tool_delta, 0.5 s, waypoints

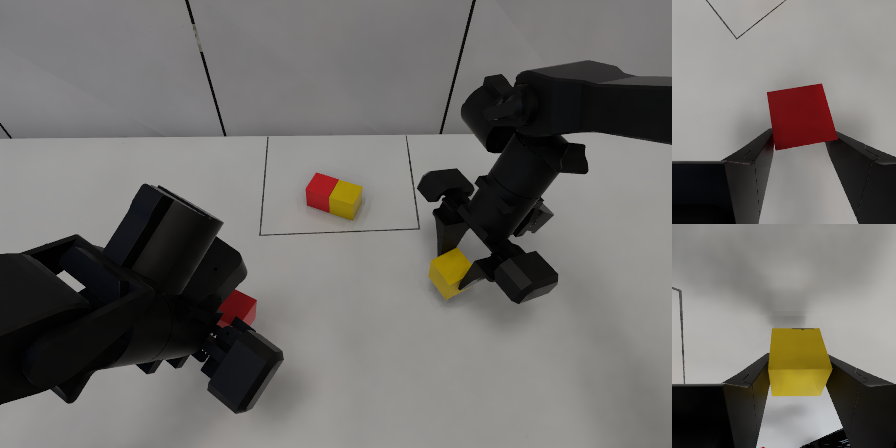R 144 468 294, -28 95 -15, 45 0 -89, 36. L -130 440 206, 18 89 43, 82 11 -57, 38. Camera 538, -1 79 62, 100 1 0

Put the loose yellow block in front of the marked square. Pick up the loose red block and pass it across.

R409417541518491544464 L549520499467513580462
